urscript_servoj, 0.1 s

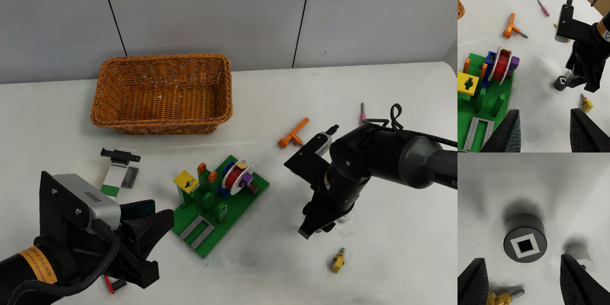R joints 29 94 -46 0 46 -15, 231 -178 58, 0 0 -100, 67 -75 0, 45. L joints -50 43 -28 -2 18 -26, 171 92 264, 56 -69 -46, -57 -72 39, 30. Camera -1 15 684, 52 -4 -85, -9 -100 0
servoj([0.5056, 1.6391, -0.7988, -0.0026, 0.7976, -0.2590]) # right
rq_move(140) # right
servoj([-0.8691, 0.7473, -0.4810, -0.0310, 0.3113, -0.4540]) # left
rq_move(178) # left

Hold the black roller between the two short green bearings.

servoj([0.5041, 1.6844, -0.7774, -0.0034, 0.7302, -0.2668]) # right
rq_move(139) # right
rq_move(179) # left
